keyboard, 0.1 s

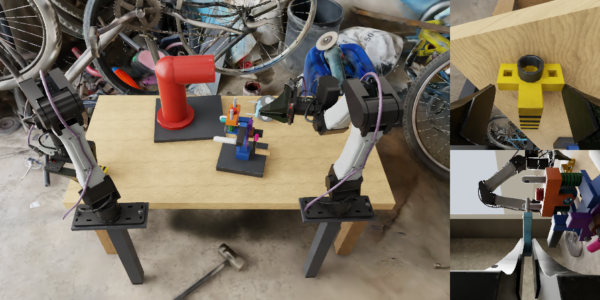R 122 758 822, -99 1 16, 1 100 0, 10. L -449 963 750, 0 100 -2, 23 2 97, 86. Camera 1402, 0 75 66, 100 0 0

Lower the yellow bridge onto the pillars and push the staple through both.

R> x10 L> f3
